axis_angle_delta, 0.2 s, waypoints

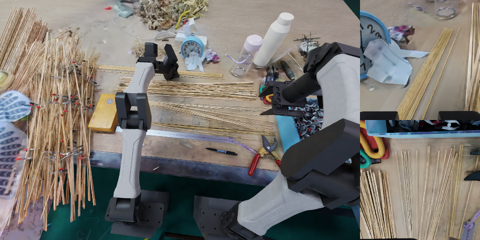R 403 -269 144, 19 1 -98, -98 -1 -19, 73. L 648 85 12, 45 -76 -47, -89 -44 -14, 11. Camera 75 10 598, 45 5 -89, 10 -100 0

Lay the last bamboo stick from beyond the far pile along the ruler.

right position: 0.0 0.0 0.0; rotation: -0.40 0.24 -0.88 0.3; gripper: 7.4
left position: -0.5 0.0 -1.8; rotation: 0.37 0.90 0.22 2.2; gripper: 1.2
